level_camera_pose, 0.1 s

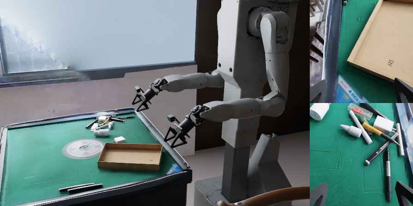R -122 769 2037, -74 65 -17, -34 -15 93, 89. L 71 755 1495, -72 62 -31, -31 12 94, 89. Base. Camera 882, 0 34 94, 100 0 0
R469692759426565483466485593089 L518689624428562469469512594089 B500500500

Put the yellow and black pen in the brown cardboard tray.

L518689624428562469470512595089 B508505500
